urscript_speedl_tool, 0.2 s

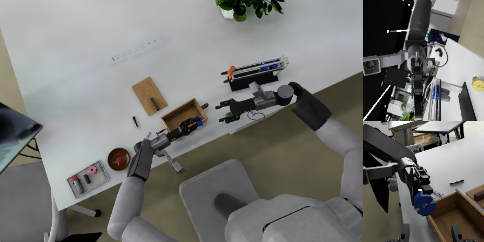R 160 919 236, -95 21 -24, -18 25 95, 51. L 66 943 205, 87 -8 49, 21 95 -21, 37. Camera 1120, 0 98 22, 100 0 0

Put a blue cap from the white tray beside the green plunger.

speedl(in_tool([0.000, 0.000, 0.000, 0.00, 0.00, 0.00]), a=5) # right
rq_move(68) # right
speedl(in_tool([-0.002, -0.009, 0.029, 0.09, 0.03, -0.01]), a=5) # left
rq_move(169) # left
